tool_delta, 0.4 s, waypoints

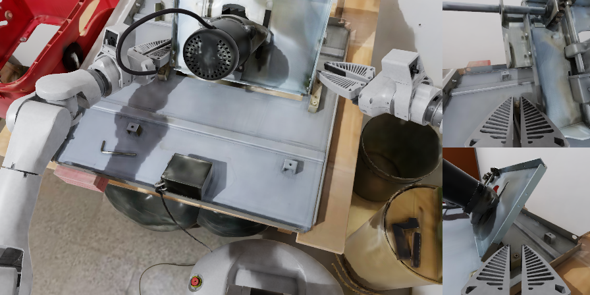R 182 637 492, -64 36 68, 73 1 69, 21. L -186 647 607, 47 45 76, 85 0 -53, 11. Camera 827, -8 90 44, 100 9 0

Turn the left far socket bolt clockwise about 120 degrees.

R500500500500500500501 L498499500492499504495
